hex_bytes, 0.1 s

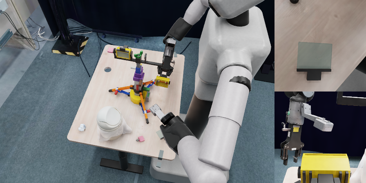R 146 904 779, -24 2 -97, -97 -3 24, 22. L 186 1039 468, 16 97 16, 81 -22 55, 41. Camera 1121, 0 80 60, 100 0 0

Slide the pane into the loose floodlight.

800800800800800800DB87E57F28178747C882368E
